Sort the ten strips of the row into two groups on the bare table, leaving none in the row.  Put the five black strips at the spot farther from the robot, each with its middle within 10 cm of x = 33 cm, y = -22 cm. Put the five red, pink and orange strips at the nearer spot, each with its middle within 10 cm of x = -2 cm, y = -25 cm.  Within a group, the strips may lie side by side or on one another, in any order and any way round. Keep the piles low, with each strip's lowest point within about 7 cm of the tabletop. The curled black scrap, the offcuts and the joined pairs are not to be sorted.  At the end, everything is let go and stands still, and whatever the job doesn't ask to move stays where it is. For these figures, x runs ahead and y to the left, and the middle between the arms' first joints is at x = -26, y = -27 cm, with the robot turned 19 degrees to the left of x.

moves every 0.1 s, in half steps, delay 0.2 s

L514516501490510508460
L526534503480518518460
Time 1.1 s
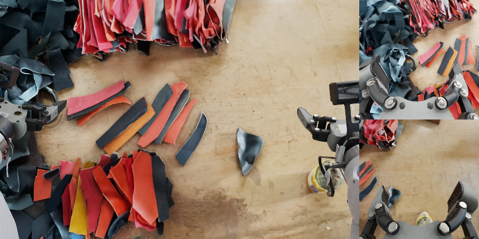C574 R573701317489557581599502512121e580696193 L429695321524559577595501470120e437692207

L533540507479524522460
L531540507479524520473e437482528
L531540507477522520485e428476530
L530544504475524523494
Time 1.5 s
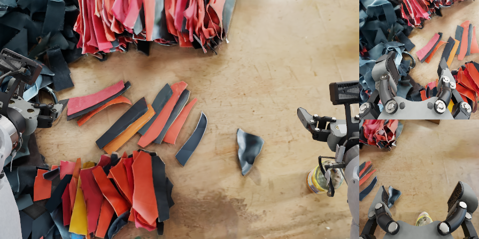C574 R573701317489557581599502512121e580696193 L435702322526572565590508456067e432690212

L534542505477524522500
L531538507477522522500e457472550
L531538507477522522500e452466553
L525540505477524522500
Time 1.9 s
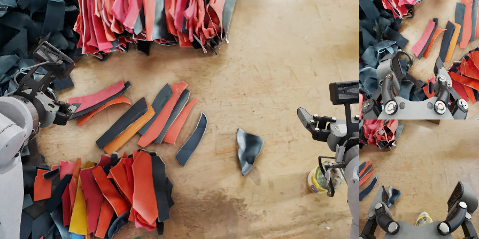C574 R573701317489557581599502512121e580696193 L442711322523585548580512441062e423686220

L530542504477524522500
L529540506477522522500e457446567
L513524505487514516500e458452544
L507520506489512514500
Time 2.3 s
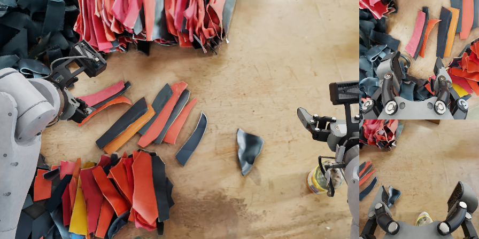C574 R573701317489557581599502512121e580696193 L448719323516594529567512427062e417679231

L512524502487514514500
L520524502485514511500e496466546
L510514502492508509500e485466534
L501510504494506509500
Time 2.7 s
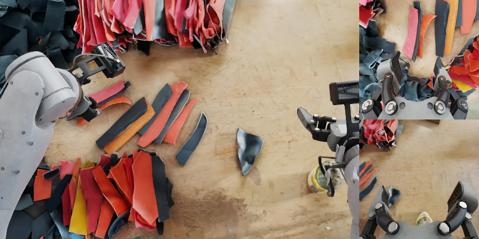C574 R573701317489557581599502512121e580696193 L451723323510597520559510420062e414672239

L504512503492506509500
L508514502492506507500
L508512502493506505500e495472525
L506512501492506507500e492468529
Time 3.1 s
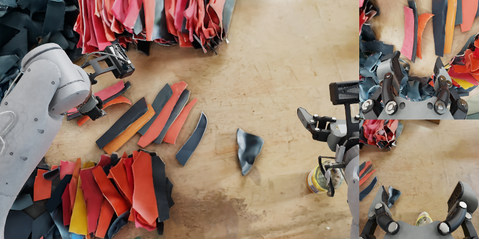C574 R573701317489557581599502512121e580696193 L452725324506599516555510417062e413668244

L499510504494506509500
L504508503495504505500
L504506501
Le492486509
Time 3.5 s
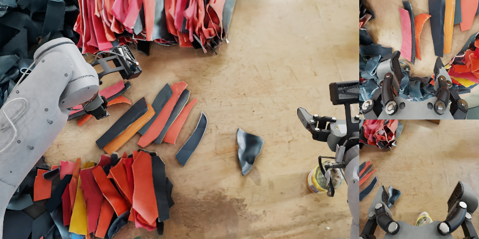C574 R573701317489557581599502512121e580696193 L454727324503599511551508414062e414664248

Le491486506
L492500500
L496500501
L496502499
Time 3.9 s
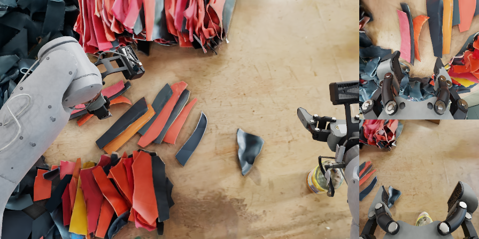C574 R573701317489557581599502512121e580696193 L454727324503599511550508414062e413663250

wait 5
L502512498511500508494
L502522498521498515494
L510530490525500516487
L511530488523500515487e483500484
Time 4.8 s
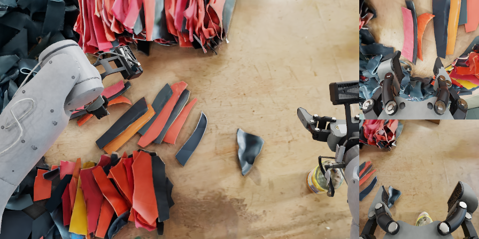C574 R573701317489557581599502512121e580696193 L453730325496598518552518416057e412664248

L511530488523502515487e486498489
L508526493525502518487
L512526492525500516487
L515530487523502515487
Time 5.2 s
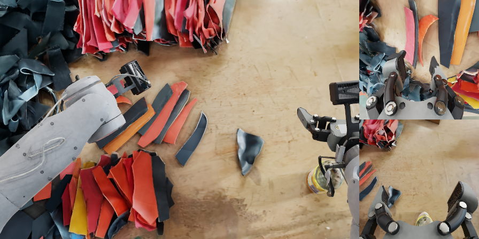C574 R573701317489557581599502512121e580696193 L453735324484592536550539423039e411666245

L511532496513504507487
L505536505502502500487
L493532515500500502491
L492532517
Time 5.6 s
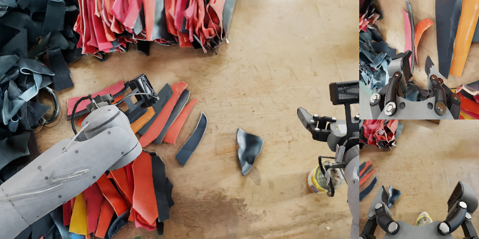C574 R573701317489557581599502512121e580696193 L455742324479587546547550427020e412669243

L495516513500500500492
L496502507500500500494
L501496506500500500492
L500498502500500500493e496492507
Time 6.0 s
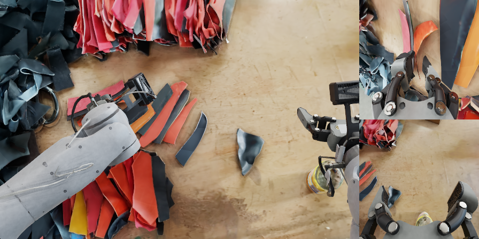C574 R573701317489557581599502512121e580696193 L453746326479587545547550427010e414669244

L502498502500500500495e497492505
hold
hold
hold
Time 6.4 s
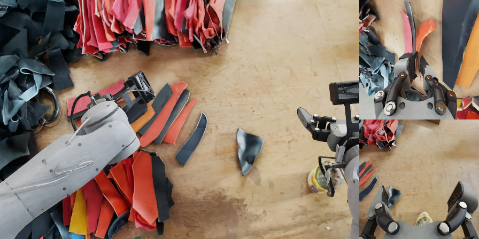C574 R573701317489557581599502512121e580696193 L453745327479587545547550427002e414668244

L500500500500500500504
L504486493
L507474487
L514442481
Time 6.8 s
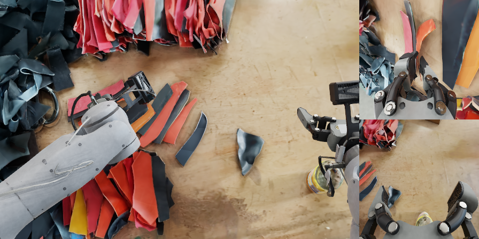C574 R573701317489557581599502512121e580696193 L453745326478587545547550427002e413668244

L515414477
L512436490
L508474502
L502496498
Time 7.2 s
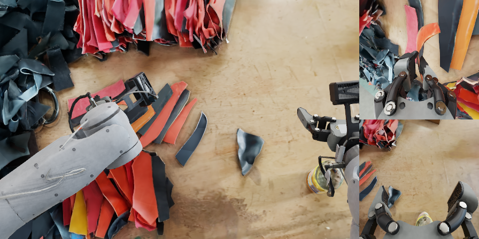C574 R573701317489557581599502512121e580696193 L455733323478587545547550427002e410666244

L502498498
L502496498
L502498498
hold
hold
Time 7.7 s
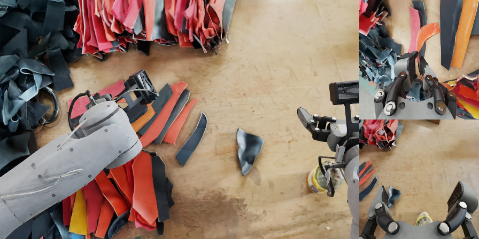C574 R573701317489557581599502512121e580696193 L455733322478587545547550427002e410666244

hold
L521488480498502498500
L541478462495502497500
L551474453495504497500
L555480452495504495500
L556486448495504495500
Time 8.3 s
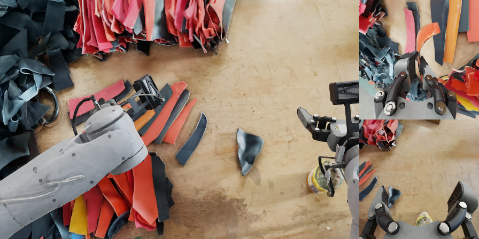C574 R573701317489557581599502512121e580696193 L461729316480588543547547426002e410665244

L556490448495504497500e503466535
L555492450495504497500e501446553
L550490457496506499500
L550494455496506499500
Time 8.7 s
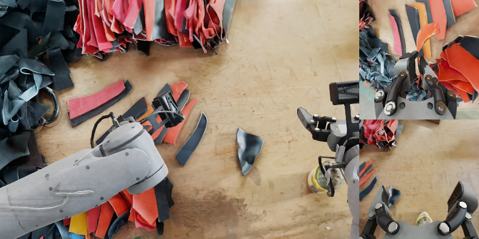C574 R573701317489557581599502512121e580696193 L472727305484591539548542423002e412662248

L553496452496506497500
L553496452496506497500
L555498450494504499500e536464544
L534498472e527466536
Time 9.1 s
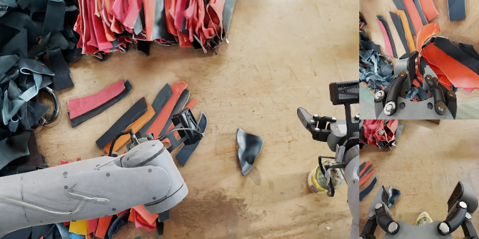C574 R573701317489557581599502512121e580696193 L482727295486592536547538421002e415655257

L534496476498506500500
L543498462496504497500
L556498446495504495500
L554498448496504497500e549480531
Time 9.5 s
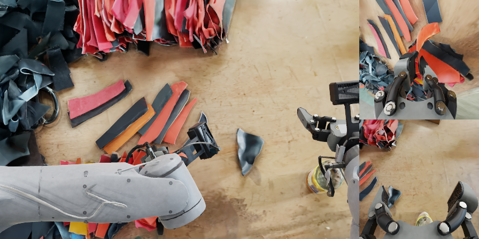C574 R573701317489557581599502512121e580696193 L490727288488594533546535419002e421651262

L553498450496504497500e553478530
L555498452496506497500
L555498452495506497500
L556500448495504497500
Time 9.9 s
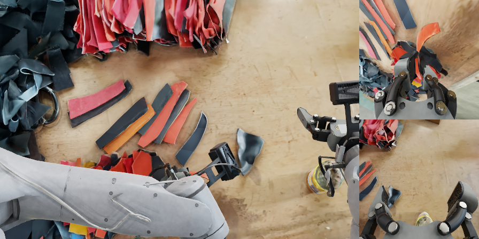C574 R573701317489557581599502512121e580696193 L501727277491595530546531417002e431649267

L553502450495502497500e560488517
L551502453494504499500e560488515
L551502460496504499500
L554504456496502497500
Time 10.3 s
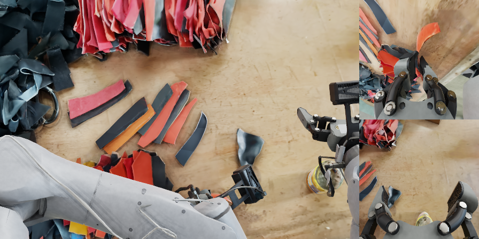C574 R573701317489557581599502512121e580696193 L512727265494597525544525414002e441649269

L550518455495502497500
L546532457495502497500e554506497
L539536461496502497500e552500497
L524522483
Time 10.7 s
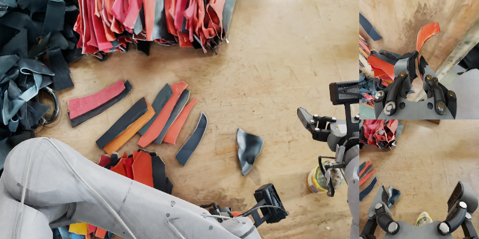C574 R573701317489557581599502512121e580696193 L522730255497598521544520412002e451650269

L511526494
L507534497
L505536497e515506495
L506528499e517500497
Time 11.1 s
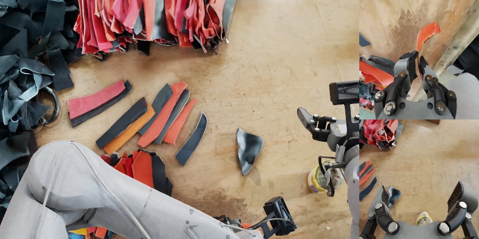C574 R573701317489557581599502512121e580696193 L525735252498598522542520412002e457651268

L504522503
L503518505
L502516500
L504516501
